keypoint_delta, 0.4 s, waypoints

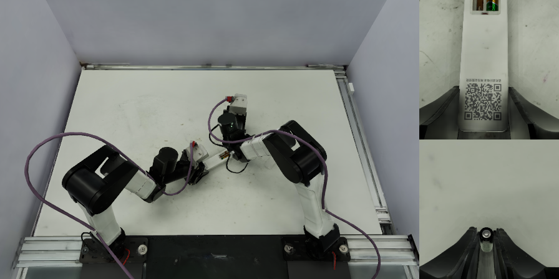R 97 907 641, 18 27 95, 98 -2 -18, 9. L -27 927 433, 77 41 49, 54 -1 -84, 36. Camera 945, 0 86 51, 100 1 0

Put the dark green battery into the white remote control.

R493419492525526487506528487 L500499501481502529520502468
